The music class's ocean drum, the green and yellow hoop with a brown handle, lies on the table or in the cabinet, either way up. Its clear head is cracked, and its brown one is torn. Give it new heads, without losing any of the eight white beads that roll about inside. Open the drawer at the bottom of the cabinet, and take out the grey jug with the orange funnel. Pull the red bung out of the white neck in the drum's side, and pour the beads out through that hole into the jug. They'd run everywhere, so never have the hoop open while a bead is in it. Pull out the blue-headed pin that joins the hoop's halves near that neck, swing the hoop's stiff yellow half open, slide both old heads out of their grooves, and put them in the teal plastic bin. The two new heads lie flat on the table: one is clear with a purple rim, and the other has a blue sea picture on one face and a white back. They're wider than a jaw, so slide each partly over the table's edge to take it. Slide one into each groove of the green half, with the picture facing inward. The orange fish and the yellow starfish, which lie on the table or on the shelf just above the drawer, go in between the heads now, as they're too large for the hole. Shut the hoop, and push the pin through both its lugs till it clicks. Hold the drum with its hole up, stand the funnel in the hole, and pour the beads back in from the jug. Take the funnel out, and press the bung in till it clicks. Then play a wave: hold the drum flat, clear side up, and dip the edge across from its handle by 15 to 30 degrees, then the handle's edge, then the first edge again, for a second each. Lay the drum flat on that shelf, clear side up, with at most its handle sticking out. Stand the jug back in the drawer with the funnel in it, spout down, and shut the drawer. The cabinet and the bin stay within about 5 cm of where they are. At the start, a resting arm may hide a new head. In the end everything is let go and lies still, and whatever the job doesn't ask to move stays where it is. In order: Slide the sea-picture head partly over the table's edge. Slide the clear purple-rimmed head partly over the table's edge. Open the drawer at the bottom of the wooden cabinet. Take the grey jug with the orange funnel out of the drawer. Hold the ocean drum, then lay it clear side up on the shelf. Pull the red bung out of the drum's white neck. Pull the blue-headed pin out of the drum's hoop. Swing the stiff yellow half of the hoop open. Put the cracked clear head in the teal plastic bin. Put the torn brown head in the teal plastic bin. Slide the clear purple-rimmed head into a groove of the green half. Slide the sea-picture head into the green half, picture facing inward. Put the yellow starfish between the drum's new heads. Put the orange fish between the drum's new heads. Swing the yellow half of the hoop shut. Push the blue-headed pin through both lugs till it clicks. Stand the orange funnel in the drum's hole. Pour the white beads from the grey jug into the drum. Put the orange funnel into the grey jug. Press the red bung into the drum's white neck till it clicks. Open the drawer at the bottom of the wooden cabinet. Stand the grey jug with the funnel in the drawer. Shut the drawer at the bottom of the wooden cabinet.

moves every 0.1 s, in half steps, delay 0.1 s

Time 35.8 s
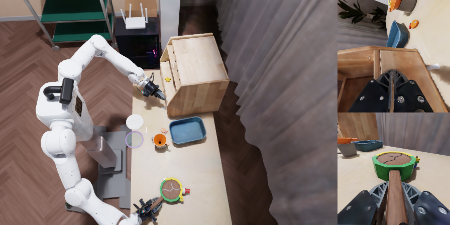C561 R492854289571537560565500424024e388793294 L501827452575537445465592514000e392755509

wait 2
R500472502 L488488499500502500540
R500444502500500498490 L474478496500502500540
R498428524485500479490 L465476490500502500540
R499426546470500464490 L461480483500502502540
